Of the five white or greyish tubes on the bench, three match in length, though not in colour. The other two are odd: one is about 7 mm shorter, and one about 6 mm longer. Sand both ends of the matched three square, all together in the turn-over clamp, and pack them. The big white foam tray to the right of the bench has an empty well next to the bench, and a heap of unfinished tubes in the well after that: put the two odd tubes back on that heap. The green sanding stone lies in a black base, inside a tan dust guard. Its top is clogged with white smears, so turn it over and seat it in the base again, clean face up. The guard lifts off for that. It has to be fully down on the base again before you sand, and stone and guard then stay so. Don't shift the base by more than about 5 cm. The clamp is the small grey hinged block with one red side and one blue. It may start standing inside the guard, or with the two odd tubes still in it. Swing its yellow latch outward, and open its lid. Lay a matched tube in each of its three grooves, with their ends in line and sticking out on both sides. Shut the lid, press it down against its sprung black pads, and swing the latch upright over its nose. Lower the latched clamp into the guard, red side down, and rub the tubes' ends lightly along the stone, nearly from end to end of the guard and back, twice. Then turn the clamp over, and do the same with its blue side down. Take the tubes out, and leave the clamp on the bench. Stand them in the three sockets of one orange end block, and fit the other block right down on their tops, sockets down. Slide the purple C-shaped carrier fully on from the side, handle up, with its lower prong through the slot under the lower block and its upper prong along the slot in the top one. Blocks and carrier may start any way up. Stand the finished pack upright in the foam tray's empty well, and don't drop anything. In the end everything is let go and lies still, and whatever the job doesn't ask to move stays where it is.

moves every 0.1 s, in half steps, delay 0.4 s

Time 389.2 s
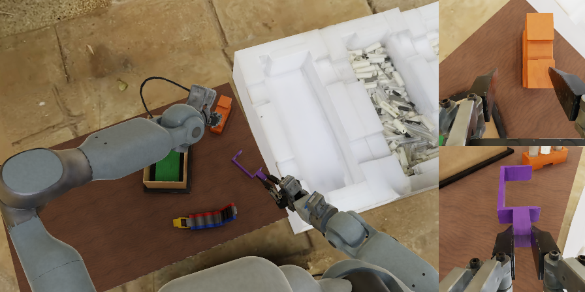C573 R532802320437552558567499574016e634720218 L494790366518587546593500464052e416681284

R501442502504484480490 L463490499
R504458501504478474490 L458488500
R507476506503476470490 L456488501
R505488506503474468490 L458488500
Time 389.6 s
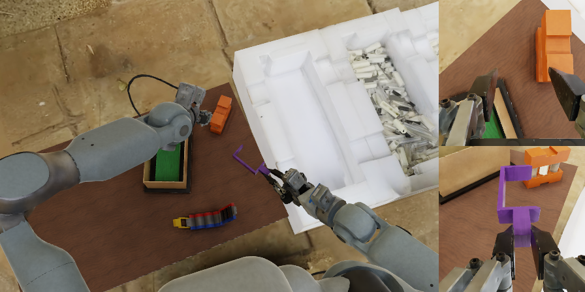C573 R534789320439556556564494577016e639711220 L488789367518587547593500464052e412679282

R504494507503474470490 L460490501e485472487
R503494511505476470490 L460490501e489470488
R502494513505476468490 L460490501
R498494514503474470490 L462492501
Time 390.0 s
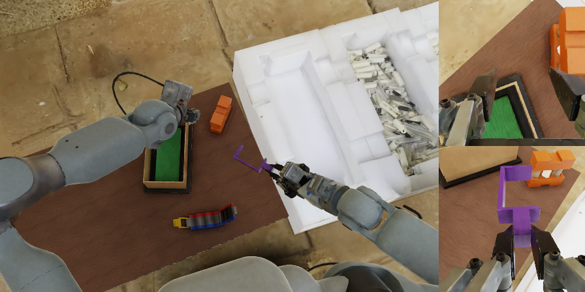C573 R536784320444569546547481586016e643700231 L478786367518587547593500464052e407676278

R495496517503474470490 L467492498
R498498522503476468490 L466492500
R501500525504476466490 L468492501e496472493
R498500529505474468490e423388631 L471494500e500470494
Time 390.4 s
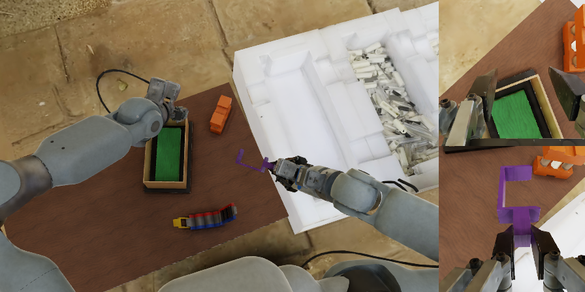C573 R537783322452578540529472591016e644691247 L472784367518587547593500464052e404672276

R491500529503476470490e417414611 L470492502
R492500533503476468490 L473494500
R486498540505476468490 L473496500
R484502539503476468490e379424585 L477494501
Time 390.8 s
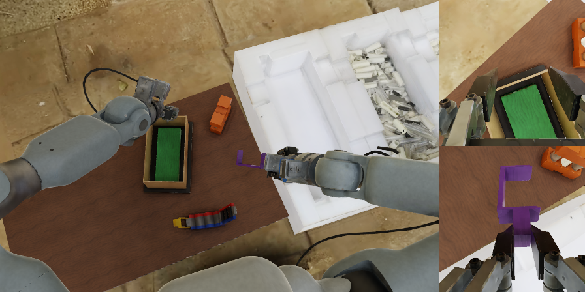C573 R536783326466588533503466594016e633666279 L465781367518587546593500464052e401669273

R481500542503476468490e362420578 L477494501e503478497
R481498549503476468490 L479496502e505474497
R477496556503478470490 L479496502
R472498558503478470490e349450536 L484498499
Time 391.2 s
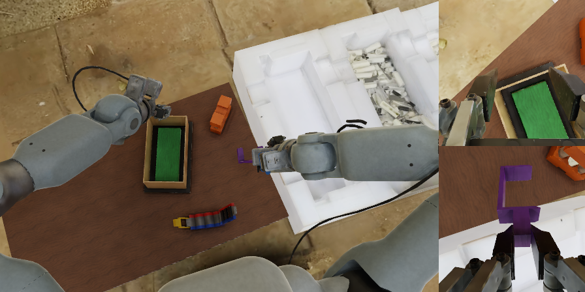C573 R534783332480593531482466592016e616653296 L460780367518587546593500464052e400666271

R466498565505476468490e333452527 L485496502
R466496571506474466490 L485498500
R465496575505478468490 L487498500e506484500
R460500571503478470490 L487500500e508482502
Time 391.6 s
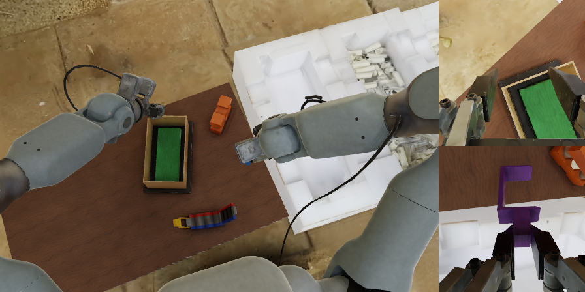C573 R529784341499596529457473586016e585640309 L456779368518587547593500464052e400663271

R471500550503486484490e416504500 L493500502
R474508546503488484490 L496500501
R485518543502486478490 L498500499
R473516540503484482490e448536512 L496500499
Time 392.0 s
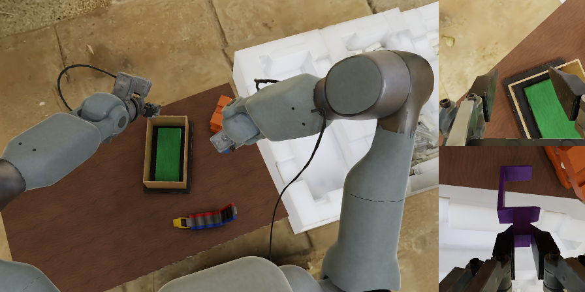C573 R523783354516593532437484576016e557636313 L454778368518587546593500464052e400661270

R486520527502490486490e476540516
R489526517501494490490 Le509486505
R488526511500492492490 Le513484506
R493520510500494492490
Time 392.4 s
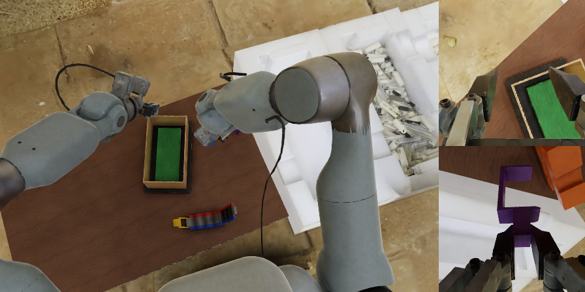C573 R518786362524590536428492569016e542640313 L453778368518587546593500464052e401660270

R495516509500496492490e504530514
R493512508502496494490e516530517
R494512505499498498490
R494510505
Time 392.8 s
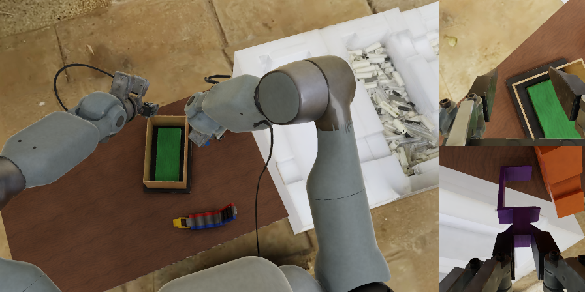C573 R517790364529588538425496566016e538646316 L453778368518587547593500464052e401659270

R494510507501498496490
R496510505501496496490e505524510
R497506503e517522511
Le508490502
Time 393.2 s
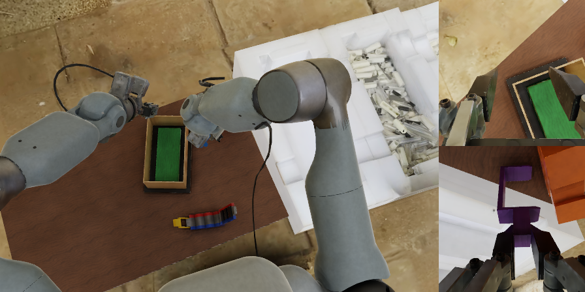C573 R516792365530587538423498564016e539650317 L453778368518587546593500464052e402658270

Le508490502
hold
hold
hold
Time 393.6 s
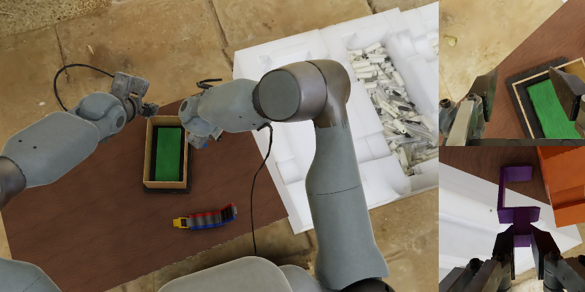C573 R516794366531586539422500563016e539653319 L453778368518587546593500464052e402658271

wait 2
R497502497
R495504496501498498490
R495508496
R495510496e514518508
R498510499e522520511
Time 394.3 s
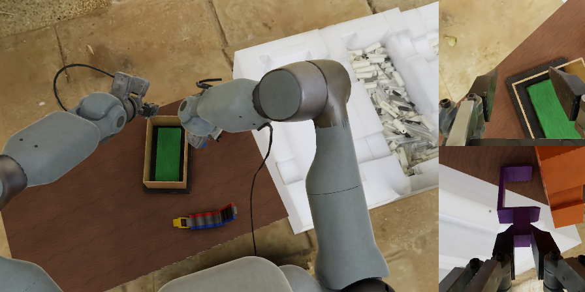C573 R516794366531586539422499563016e540654319 L453778368518587546593500464052e403657271

R499512496
R498510499
R500500500
hold
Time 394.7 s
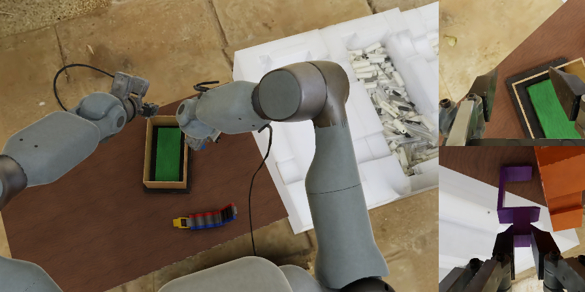C573 R515795366532586540421500562016e540656320 L453778368518587546593500464052e403657271

hold
R501498498
hold
hold
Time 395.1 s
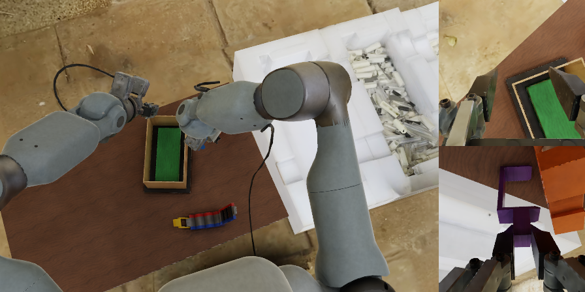C573 R515796366532586540422500562016e541657320 L453778368518587546593500464052e403657271

R494500500
R489500501
R487500502
R489500501e509512505
R490502499e513514506
R493504496
R492500498
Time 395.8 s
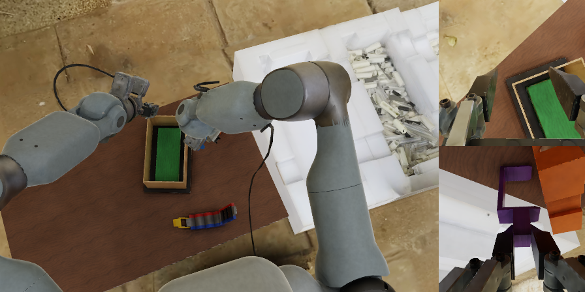C573 R514795366532586540422500562016e541658320 L453778368518587546593500464052e403657271

R492500498
R492500500500496500490
R491500502500492500490e513510504
R493500504500484500490e523508507
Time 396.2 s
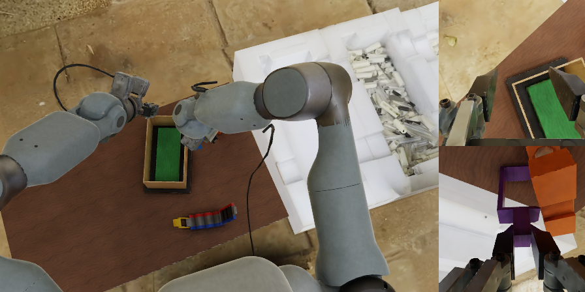C573 R512796366531586540421500562016e542659321 L453778368518587546593500464052e403657271

R495504503498480501490
R493504502498474499490
R492500506500472500490
R490500505500474500490e526500504
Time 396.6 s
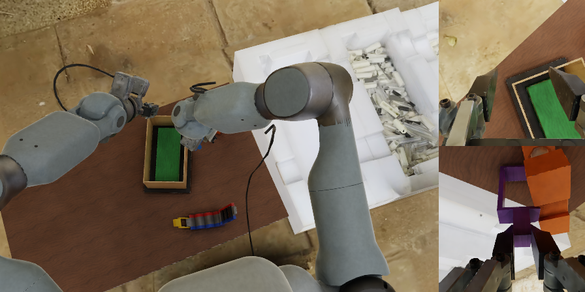C573 R511795367530586542419500558016e543659321 L453778368518587546593500464052e403657271

R492500506498476499490e532506505
R494504498498486501490
R497502495
R497502497
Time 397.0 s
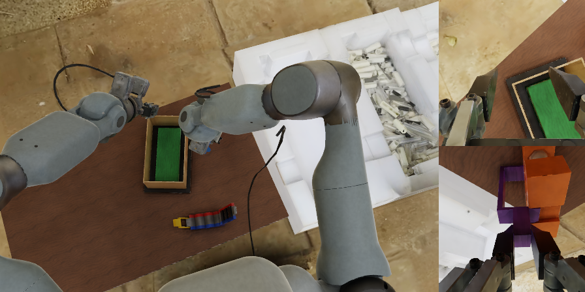C573 R509795369521586547408500540016e547659322 L453778368518587546593500464052e403657271

hold
hold
hold
R496500499
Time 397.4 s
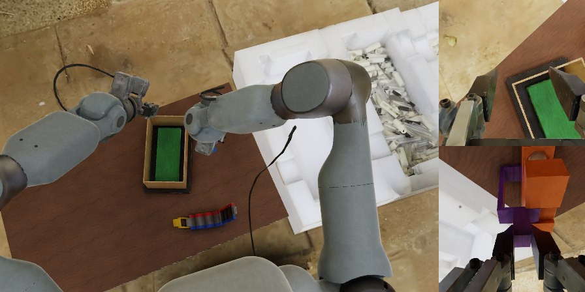C573 R509796369517586548406500534016e550659322 L453778368518587546593500464052e403657271

R494500500
R489500503
R488502505e508520507
R491502503e515524507
R493502502
R491500503
R493500504
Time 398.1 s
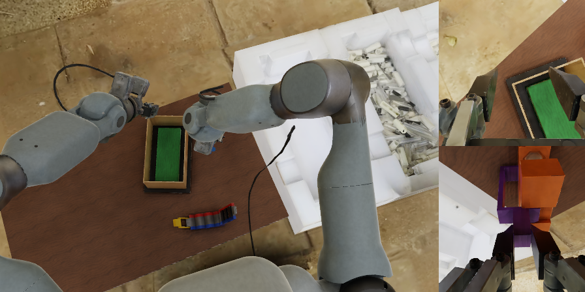C573 R507795370517586548406500533016e550660322 L453778368518587546593500464052e403657271

R491502503e509518505
R490502505e511522505
R493502502
R493500504
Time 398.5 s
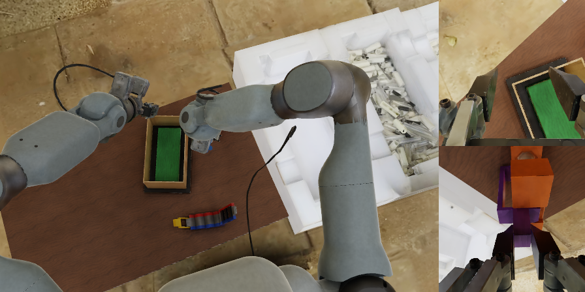C573 R505796370517586548406500534016e551663323 L453778368518587546593500464052e403657271

R492500506501498498490
R492500506e507518504
R495500503e513518504
hold
